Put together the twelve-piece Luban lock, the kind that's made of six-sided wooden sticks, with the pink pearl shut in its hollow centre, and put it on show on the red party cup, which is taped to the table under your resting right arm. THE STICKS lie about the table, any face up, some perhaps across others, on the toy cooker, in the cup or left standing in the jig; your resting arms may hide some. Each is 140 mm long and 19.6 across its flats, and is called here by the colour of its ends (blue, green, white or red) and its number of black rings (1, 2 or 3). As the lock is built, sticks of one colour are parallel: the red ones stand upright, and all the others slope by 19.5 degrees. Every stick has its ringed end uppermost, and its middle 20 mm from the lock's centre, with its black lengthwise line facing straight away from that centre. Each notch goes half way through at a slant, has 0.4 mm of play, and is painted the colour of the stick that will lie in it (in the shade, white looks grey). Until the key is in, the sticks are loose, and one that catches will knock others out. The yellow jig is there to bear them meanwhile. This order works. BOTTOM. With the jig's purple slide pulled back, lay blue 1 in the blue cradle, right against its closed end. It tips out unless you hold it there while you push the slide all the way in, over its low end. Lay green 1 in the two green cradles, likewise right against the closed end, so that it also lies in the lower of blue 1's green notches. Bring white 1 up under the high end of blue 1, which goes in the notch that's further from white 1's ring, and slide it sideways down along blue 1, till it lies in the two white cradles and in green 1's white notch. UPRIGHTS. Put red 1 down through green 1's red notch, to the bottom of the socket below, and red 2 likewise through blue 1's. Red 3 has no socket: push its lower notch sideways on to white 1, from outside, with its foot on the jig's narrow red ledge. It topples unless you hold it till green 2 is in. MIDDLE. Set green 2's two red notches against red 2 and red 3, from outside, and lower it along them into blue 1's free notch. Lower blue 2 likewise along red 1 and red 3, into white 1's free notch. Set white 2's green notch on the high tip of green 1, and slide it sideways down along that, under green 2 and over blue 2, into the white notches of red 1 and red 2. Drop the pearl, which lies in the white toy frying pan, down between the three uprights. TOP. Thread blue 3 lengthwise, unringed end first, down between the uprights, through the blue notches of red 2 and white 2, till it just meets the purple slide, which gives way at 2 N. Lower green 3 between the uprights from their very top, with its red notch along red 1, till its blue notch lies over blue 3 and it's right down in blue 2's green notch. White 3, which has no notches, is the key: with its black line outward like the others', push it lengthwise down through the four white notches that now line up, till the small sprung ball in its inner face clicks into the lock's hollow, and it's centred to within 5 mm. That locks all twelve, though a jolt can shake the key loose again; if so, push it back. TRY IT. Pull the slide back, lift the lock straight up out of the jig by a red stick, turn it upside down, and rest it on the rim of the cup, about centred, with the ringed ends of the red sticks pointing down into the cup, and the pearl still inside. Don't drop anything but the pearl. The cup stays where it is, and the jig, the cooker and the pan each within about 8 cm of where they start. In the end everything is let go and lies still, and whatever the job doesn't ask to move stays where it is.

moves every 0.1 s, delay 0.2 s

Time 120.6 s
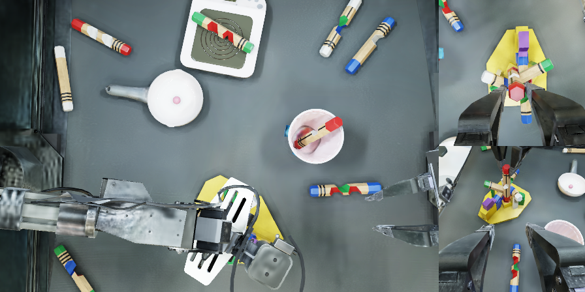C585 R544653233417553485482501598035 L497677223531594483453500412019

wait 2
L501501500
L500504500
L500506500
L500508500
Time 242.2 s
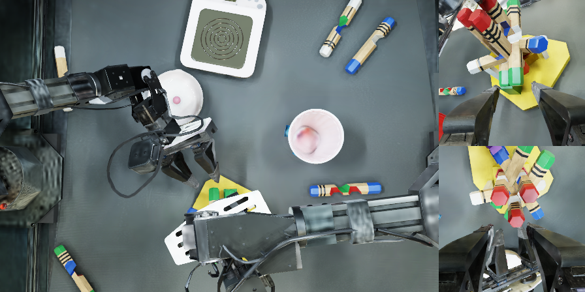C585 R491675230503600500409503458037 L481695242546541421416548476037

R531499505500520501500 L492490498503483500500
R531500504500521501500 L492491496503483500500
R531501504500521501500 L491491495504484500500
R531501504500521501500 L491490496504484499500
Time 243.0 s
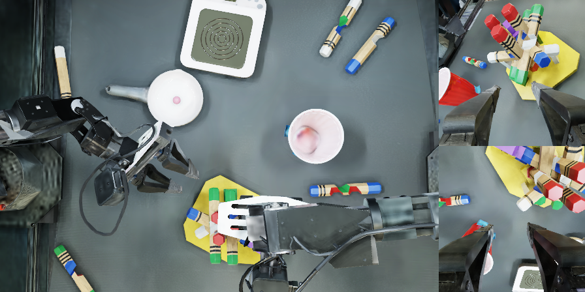C585 R510675233502600500400502510037 L475685242575544450434554449037

R531506503500520500500 L486487495502483498500
R530508504500520500500 L485486494499483499500
R531510504500521500500 L483486493497484499500
R531512504500521500500 L483484494494485500500
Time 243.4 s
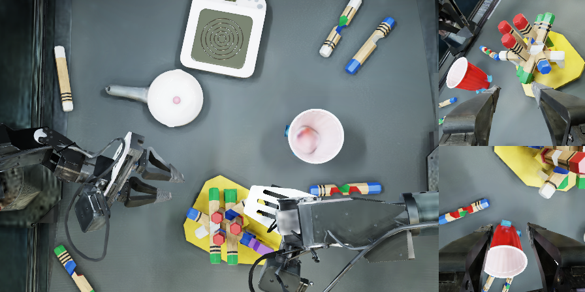C585 R520677235502600499407502536037 L470678240585541468448559438037

R531513504500520500500 L482484493492485502500
R531515505500520499500 L484484493490487503500
R531517504500521499500 L484487492488489505500
R532518504500521500500 L486488493487490506500
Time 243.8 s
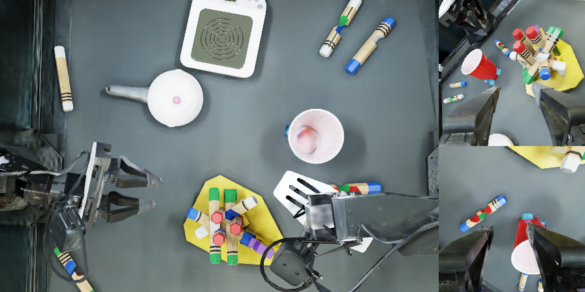C585 R530680236501600499419501559037 L464670238591537482463555425037

R532519504500521500500 L487488493486491507500
R532520504500521499500 L490486493486493507500
R532521504500521499500 L492484493486494508500
R532522505500521499500 L493484492486495509500
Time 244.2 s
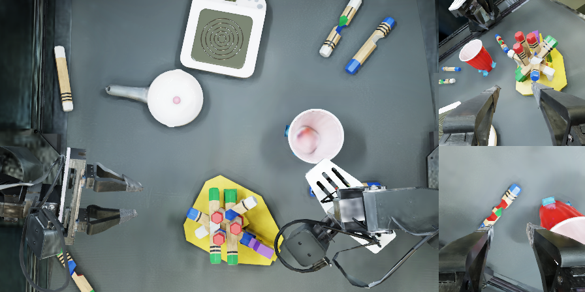C585 R540685237500600499438501578037 L458665236591539487471540413037

R531521505500520499500 L493483491486495509500
R532521504500520499500 L493484491487496509500
R532522504500521499500 L494484491487496510500
R531522504500520498500 L494485493488496510500
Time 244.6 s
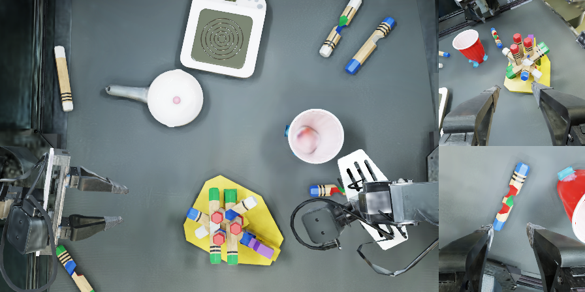C585 R550691239500600499461501592037 L453660235589544487476521405037

R529522504500518498500 L495486493489497509500
R523518504500513498500 L498489495492498507500
R517518502500509498500 L502493497497499504500
R513518502500506498500 L504495499
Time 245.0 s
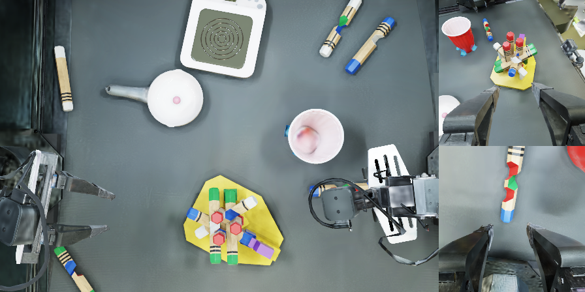C585 R559696240500600498484501599037 L449655232585550483479502402037

R511518501500505498500 L505496499
R510517501500504498500 L506497499
R509516501500503498500 L506497499
R510515501500503497500 L506497499
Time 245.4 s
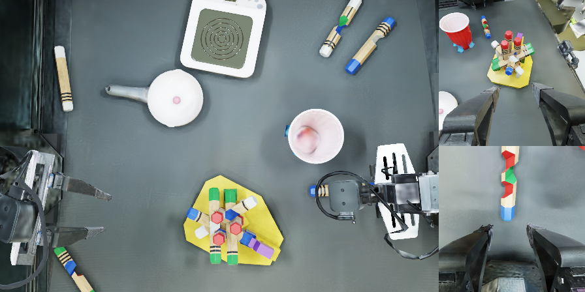C585 R562700241499600498491502600037 L449654232584551483480499402037

R510515501500503497500 L504499499
R509513501500503497500 L502500499
R508510500500501497500
R507507499
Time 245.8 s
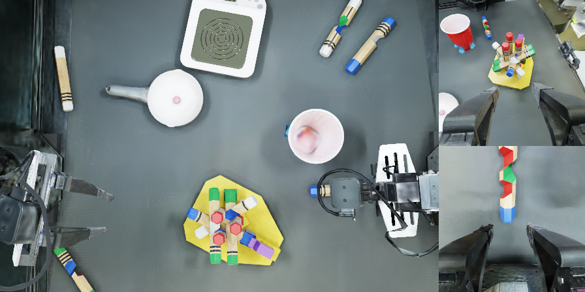C585 R563703241499600498494502600037 L450654232584552483480500402037

R506506499
R507507499
R506507499
R506506499
R505505499
R503503499
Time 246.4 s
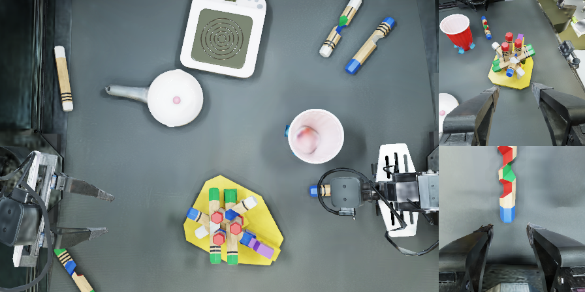C585 R564704241499600498495502600037 L450654232584552483480501402037

R502502499
hold
hold
hold
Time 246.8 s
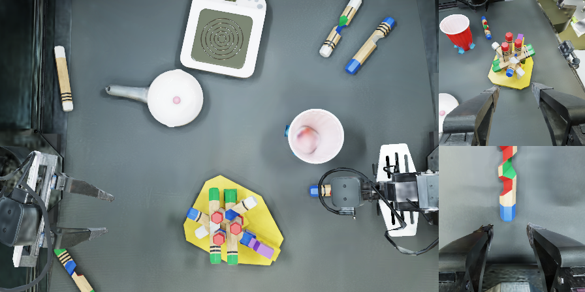C585 R564705241501600498495502600037 L450654232584552483480501402037

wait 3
R500500499
R500509498500499500500
R500515498
R501514499
R501513500
R500512500
R500511500
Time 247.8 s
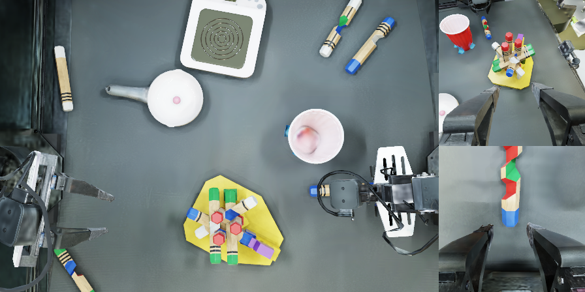C585 R565709240501600498494502600037 L450654232584552483480501402037

R500509499
R500509499
R501509500
R500509500
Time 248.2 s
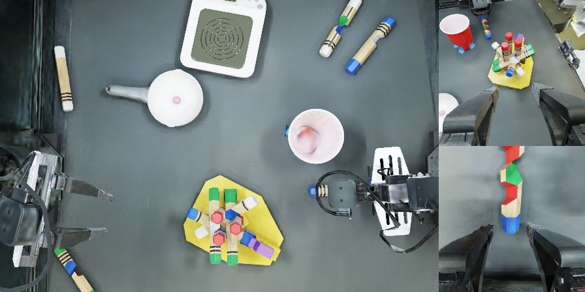C585 R565713240501600498494502600037 L450654232584552483480501402037

R500505500
R501503501
R501501502
hold
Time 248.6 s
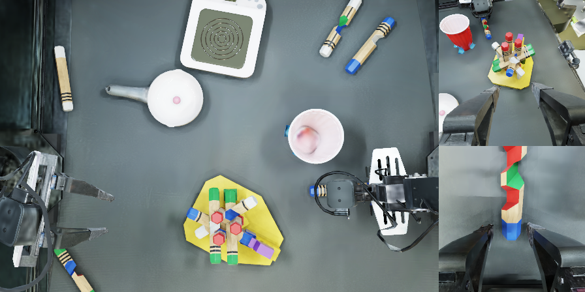C585 R565715240501600498494502600037 L450654232584552483480501402037

hold
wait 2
R500500501500501500462
R500500501500501500462
R500500501500501501477
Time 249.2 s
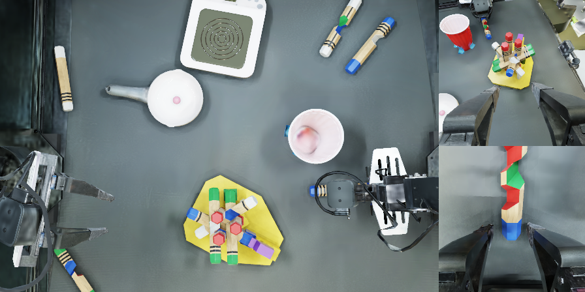C585 R565715240501600498494502600030 L450654232584552483480501402037

R500500501500501500479
R500500501500500500479
R500500501500500500479
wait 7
R497497500500500502490 L501502500500500501500
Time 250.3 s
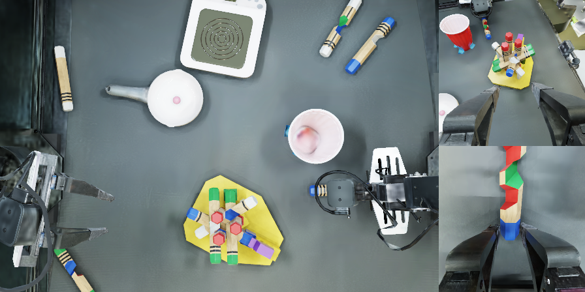C585 R565715240501600498495502600022 L450654232584552483480500402037

R494494500 L502504499500500502500
R493484500 L508506503498500505500
R494474500500500503490 L514506507495500507500
R487466499502502504490 L524506516490498510500
R482463499505504504490 L530504518486498512500
R474465498507506505490 L534503518483498513500
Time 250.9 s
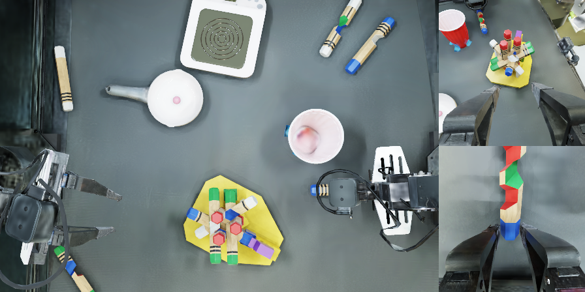C585 R564711241500600498496502600022 L453655233580557480478497402037

R468468496509507506490 L535501517483498513500
R472475496508506506490 L527500512487499509500
R472476495508505506490 L528498513488499508500
R468474496508507507490 L531498514487500509500
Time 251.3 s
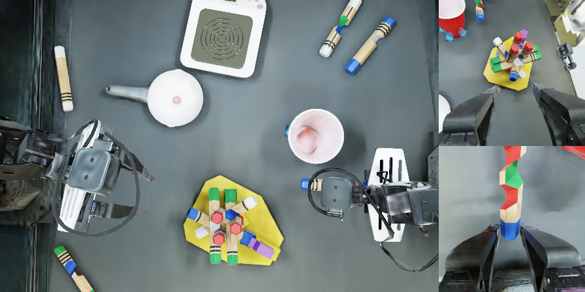C585 R557701241496600507505493600022 L465657240571565472483478404037

R470476496507506506490 L528498515488500508500
R471476495508506506490 L528497516488500508500
R469474495509507506490 L531496516487500509500
R471475495508505506490 L528496514489500508500
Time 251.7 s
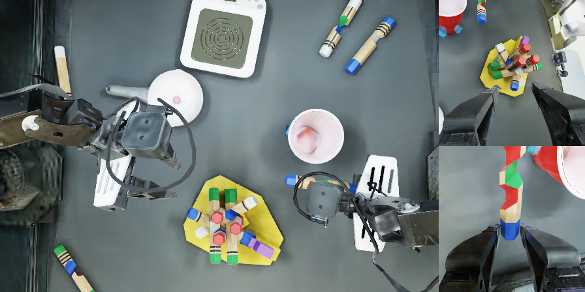C585 R549694241492598517515484598022 L475658245563568463487462408037

R471475496508506506490 L529496514488500508500
R470474496508506507490 L531496513488500507500
R472474495507506507490 L530496512489500506500
R479481495505504505490 L519494508493500503500
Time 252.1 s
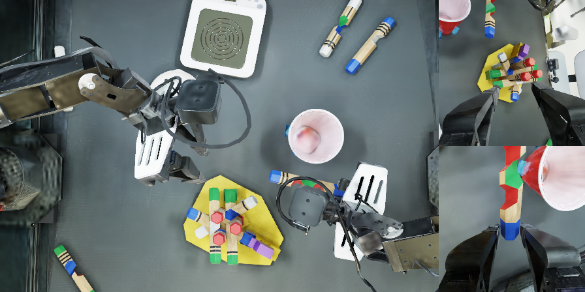C585 R540687240489595528525476594022 L487658250555569453492448415037

R481482495504503505490 L512498500495501501500
R482482495504503505490 L510501495
R482482495505503505490 L508502492498501500500
R484484495504503505490 L507500492
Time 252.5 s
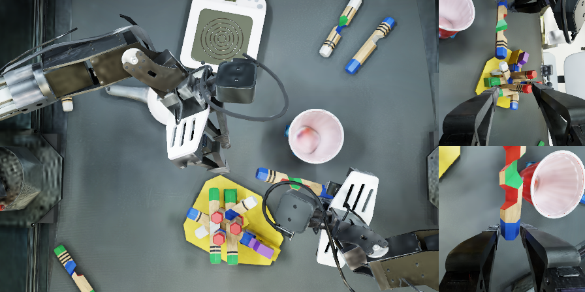C585 R534682240487593535532471590021 L494660252551568447495441419037

R486486495503502504490 L506498491
R487486495502502504490 L505497493498500499500
R488487496502502504490 L505498494
R490487495502501504490 L504496495
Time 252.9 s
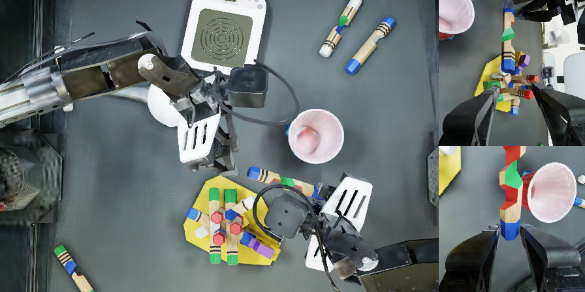C585 R530680240487591539536467588021 L497663251550568447496440420037

R492489495501501504490 L501492496
R494491494501500504490 L498488498500501497500
R494492495501499503490 L498488499500501497500
R495492496500499503490 L498489499
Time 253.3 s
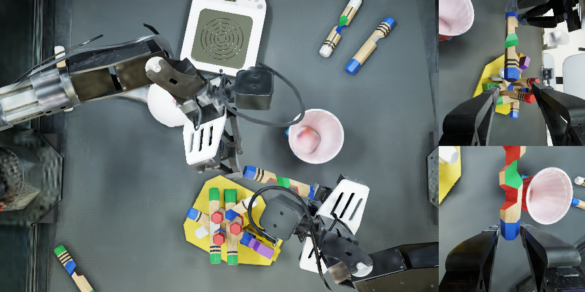C585 R528678240487590541538466586021 L498664250550568446496439420037

R495492496500499503490 L498490499
R495492495500500503490 L497490499
R496493496 L497490499
R498495497 L498490499
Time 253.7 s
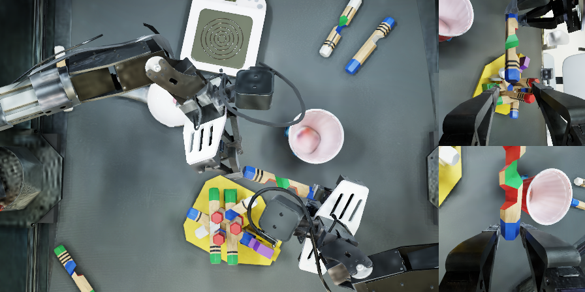C585 R528678240486590542538466586021 L498664250550568446496439421037

R499497499 L498493499
R500498500 L498496499
L499498500
hold
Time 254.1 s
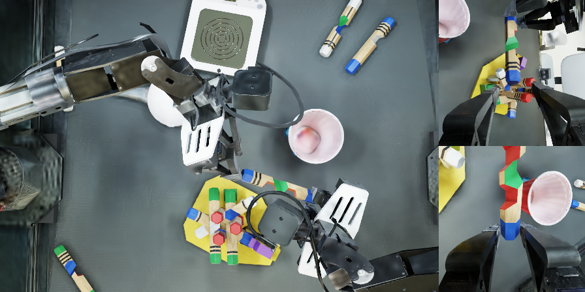C585 R527677239485590542538467586021 L498661250551567446495439421037

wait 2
L503507497
L507512495500501500500
L506514494
L506517492
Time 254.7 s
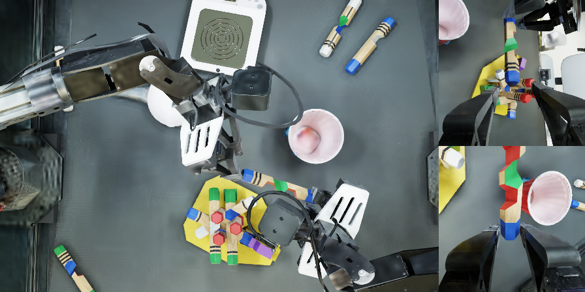C585 R527676239484590542538467586021 L499661250552566446494440420037

L505518491499501503500
L504517492499501503500
L504516492
L504515492
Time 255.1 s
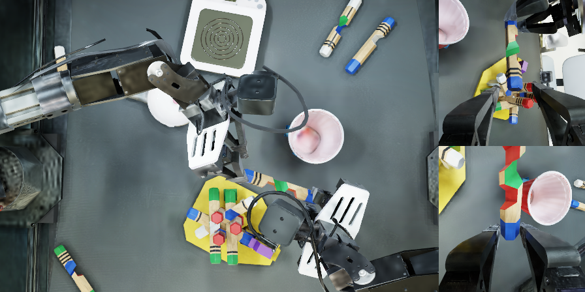C585 R527676239484590542538467586021 L501663248552566446493440420037

L504515492
L503515492
L503512494
L502509496
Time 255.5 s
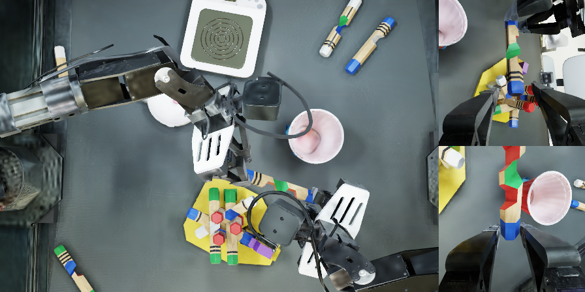C585 R527676239484590542538467586021 L502665247552566445493440420037

L502507497
L502506498
L502506497
L502507497
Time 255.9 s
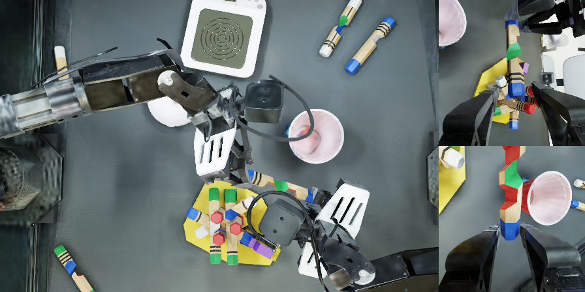C585 R527676239484590542538467586021 L502666246551566445493440421037

L502505497
L502505497
L501504497
L501502499
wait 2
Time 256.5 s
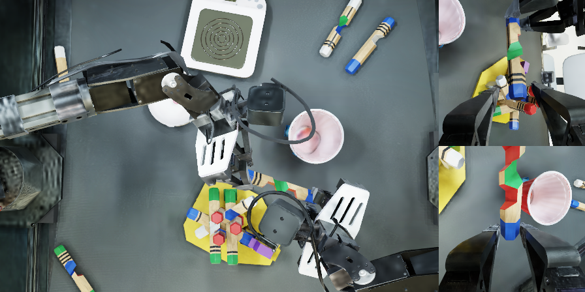C585 R527676239484590542538467586021 L502668245550567445493439421037

hold
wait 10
L500500500500500500463
L500500500500500499463
L500500500500500499477
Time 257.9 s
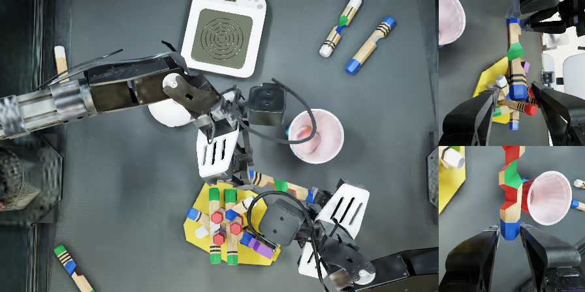C585 R527676239484590542539467586021 L503668245550567445493439421030

L500500500500500499479
L500500500500499500479
L500500500500499500479
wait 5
R499500500500499500515
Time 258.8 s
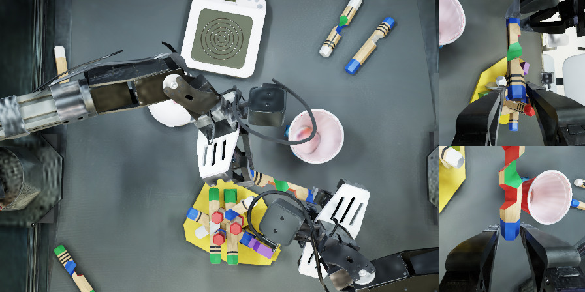C585 R527676239485590541539467586021 L503668245550567445494439421022

R499500501500500500515
R499500500500500500512
L498500499
L498500499
hold
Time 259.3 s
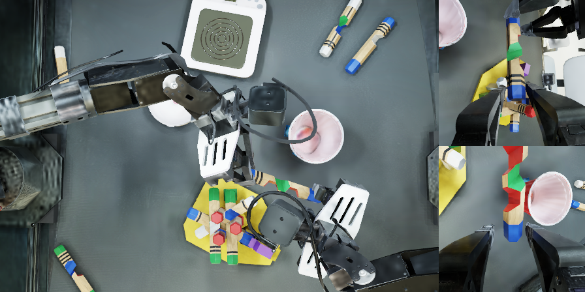C585 R527676239484590541538467586035 L503668246551566445494440421022

hold
R500498500500499501500
R501495499
R503485494
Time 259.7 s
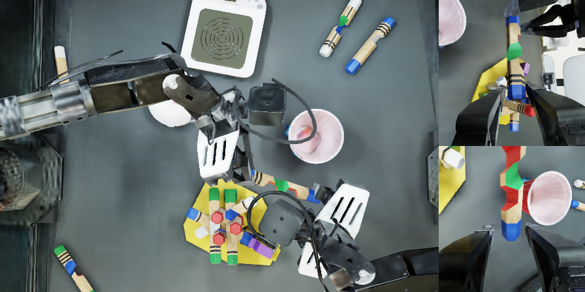C585 R527676239484590542538467586035 L503668245551567445494439421022

R506476490
R509471486498495504500
R511471487497492507500
R512478490495488512500 L500498499
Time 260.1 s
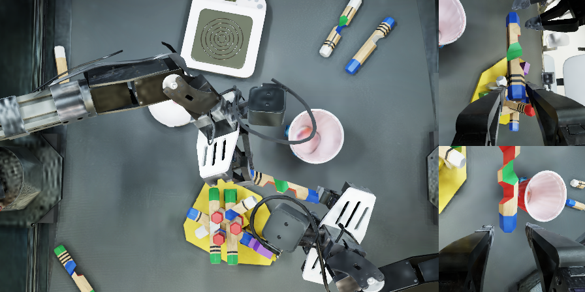C585 R528671237483589541538467587035 L503668245550567445494439421022

R513488496495486514500 L500496500500500498490
R513494499496486515500 L487502495504504498490
R512496501496486515500 L473509490507509498490
R509500499498490509500 L479508491506508498490
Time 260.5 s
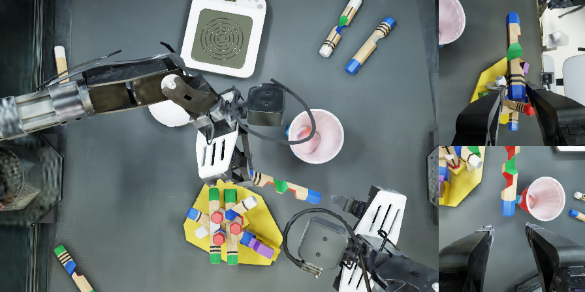C585 R532662234464588532530478593035 L502668245550567445494440420022

R508501500498491508500 L477513489506509499490
R508502500498491508500 L473518489507510500490
R508501499497491508500 L473519488507510500490
R509500499497489510500 L477519487505508500490
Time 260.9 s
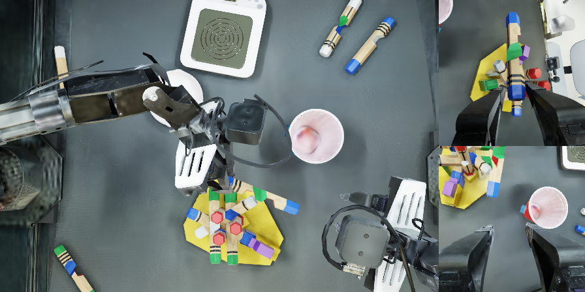C585 R535660234448582523520486597035 L493671242546570446485446417022

R510500499496488511500 L481519488504506500490
R507501500497491508500 L487516491503504500490
R507503500497491508500 L492515492
R508503499497490509500 L495515493
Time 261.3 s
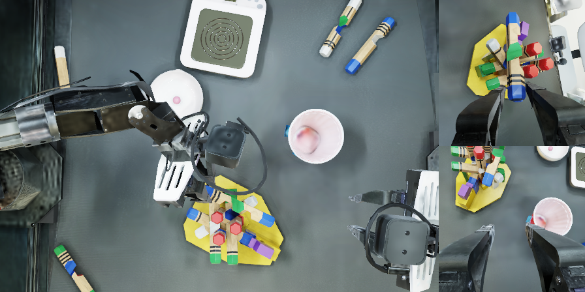C585 R538657234434574511508493599035 L485677238541573446477451416022

R507502500497492508500 L498513493
R506503499496493507500 L499509495
R506504499497492507500 L500507497
R506503499496492507500 L500506497
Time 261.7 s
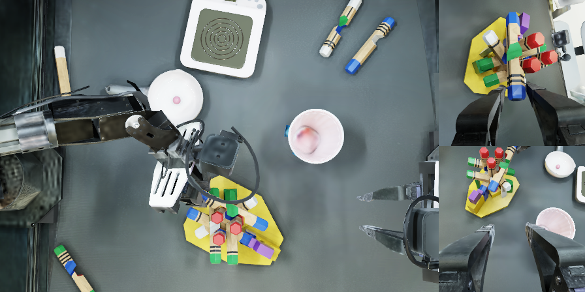C585 R541654234424565500497496600035 L483680236541574447476452415022

R503505499497496504500 L500505498
R503506499496496503500 L500504498
R504505497496493504500 L500504498
R503505500496496504500 L501504499
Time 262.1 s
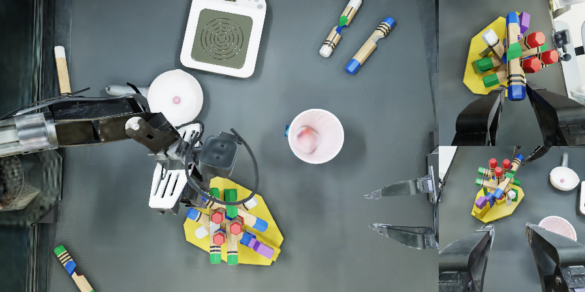C585 R543652234419557491488498599035 L483681236541574447476452415022

R500507501495500501500 L501505499
R499509498497500499500 L500506499
R498509499 L500506499
R498510500 L500505500
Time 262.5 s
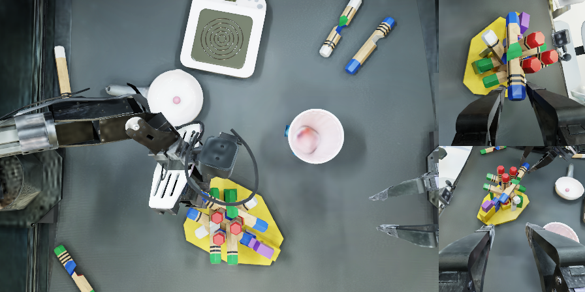C585 R544651234416552485482499598035 L483681236541574447476453415022

R498510500499500497500 L500504499
R498508499 L500504499
R499506500 L500503499
R499503500
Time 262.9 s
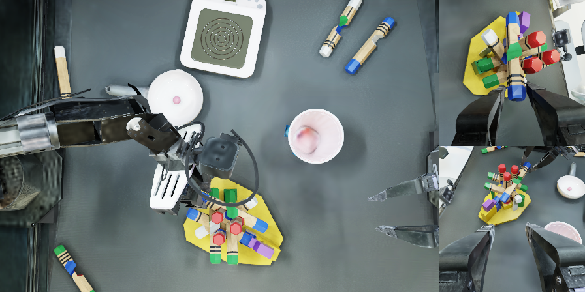C585 R544652233416552484482500598035 L483682235541574447476452415022

hold
hold
hold
hold
